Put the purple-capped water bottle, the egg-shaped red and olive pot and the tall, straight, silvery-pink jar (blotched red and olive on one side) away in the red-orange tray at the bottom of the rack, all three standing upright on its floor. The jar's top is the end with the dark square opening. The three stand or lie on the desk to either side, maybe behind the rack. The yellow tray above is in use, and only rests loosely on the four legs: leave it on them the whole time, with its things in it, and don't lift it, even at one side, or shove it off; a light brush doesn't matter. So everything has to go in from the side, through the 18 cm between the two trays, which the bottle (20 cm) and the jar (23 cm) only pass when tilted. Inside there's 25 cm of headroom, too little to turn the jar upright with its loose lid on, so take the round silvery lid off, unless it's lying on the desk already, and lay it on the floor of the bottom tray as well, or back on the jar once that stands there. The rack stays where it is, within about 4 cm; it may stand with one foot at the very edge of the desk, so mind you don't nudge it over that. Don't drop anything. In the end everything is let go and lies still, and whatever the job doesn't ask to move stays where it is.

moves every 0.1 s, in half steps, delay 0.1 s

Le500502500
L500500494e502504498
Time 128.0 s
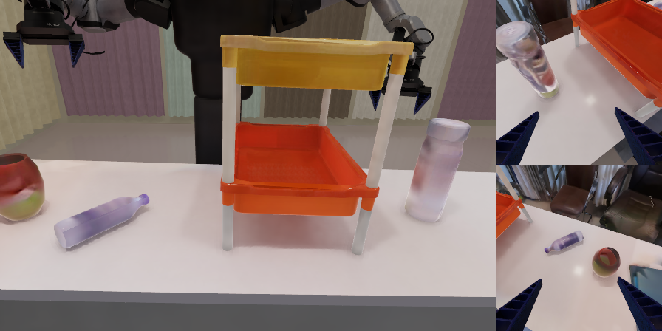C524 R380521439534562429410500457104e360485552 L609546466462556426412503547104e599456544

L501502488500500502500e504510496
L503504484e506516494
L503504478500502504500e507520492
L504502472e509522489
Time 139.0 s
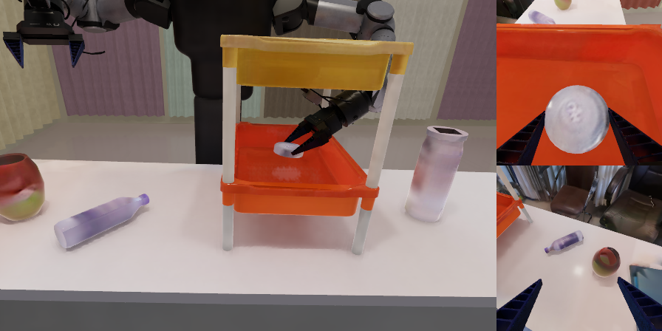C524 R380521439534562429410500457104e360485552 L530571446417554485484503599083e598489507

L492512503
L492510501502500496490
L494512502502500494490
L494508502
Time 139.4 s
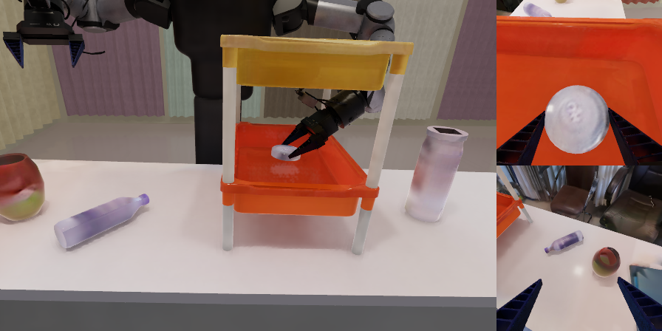C524 R380521439534562429410500457104e360485552 L528574447419557486485502599083e598489506

L496508502
L498510502502500498490
L498510502
L500508500500500496490
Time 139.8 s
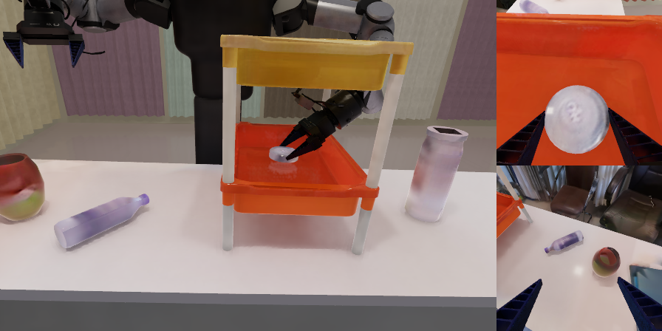C524 R380521439534562429410500457104e360485552 L527575448420558487485501599083e598490505

L500508500
L498506500
L498508500502500498490
L498508500
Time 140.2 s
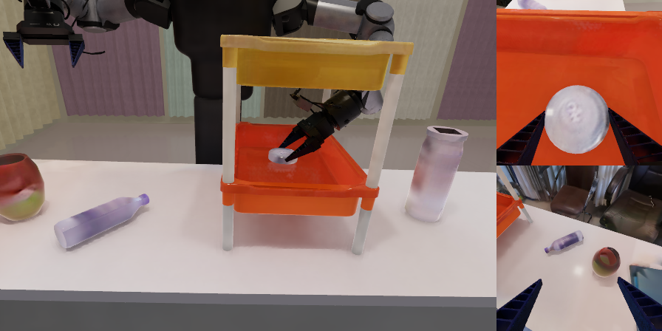C524 R380521439534562429410500457104e360485552 L526577448421560488485501599083e597490505

L500508500500498496490
L500510500
L498506502
L500504500
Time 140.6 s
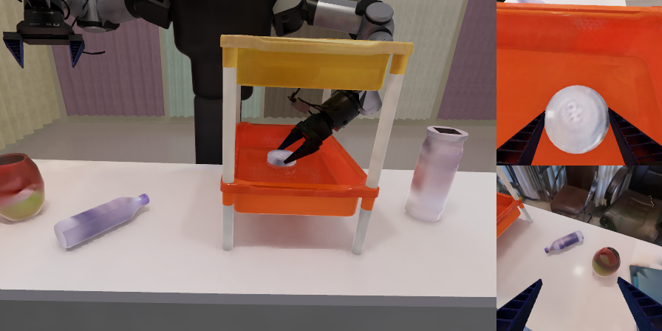C524 R380521439534562429410500457104e360485552 L526578448422561488485500599083e597490504

L502504500
hold
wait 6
L500500500502500498518
L500500500502500498518
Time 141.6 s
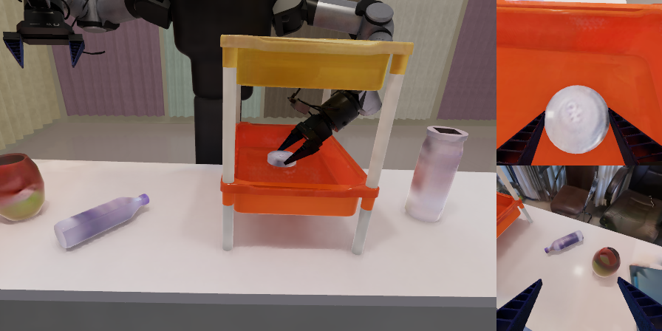C524 R380521439534562429410500457104e360485552 L526579448422561488485500599083e597491504

L498498498500502500515
hold
hold
hold
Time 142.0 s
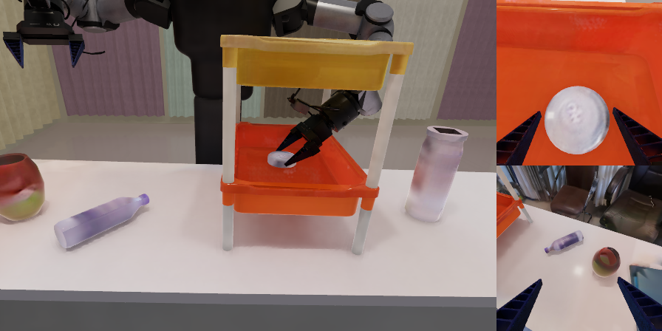C524 R380521439534562429410500457104e360485552 L526579448422562488485500599098e597491504

hold
L508478499498502506500
L516456497493502512500
L531452492493498514500
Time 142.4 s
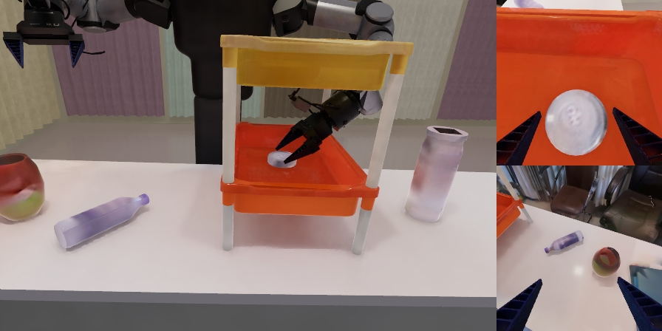C524 R380521439534562429410500457104e360485552 L527574448419558488487501599098e598490505

L534458494495496518500
L536466494497492522500
L540472497499488522500
L536480498499488520500
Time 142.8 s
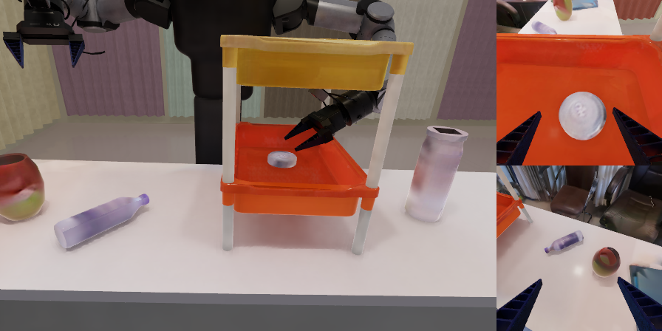C524 R380521439534562429410500457104e360485552 L533566447412544483482502598098e599490509

L530486500499490516500
L528488500499490516500
L522492499499492512500
L524494500500492506500
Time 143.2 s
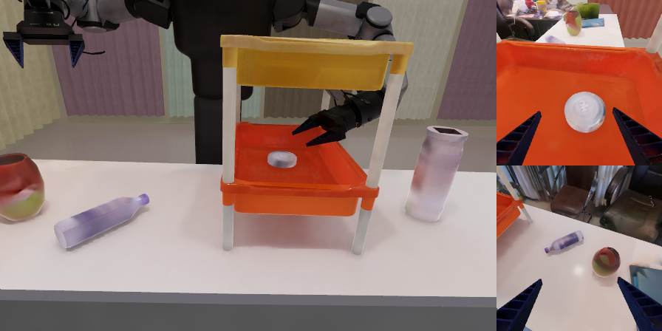C524 R380521439534562429410500457104e360485552 L538564447409535477476500597098e599492512

L526490498498494506500
L530490500498494504500
L530490498500492504500
L526490502500494504500
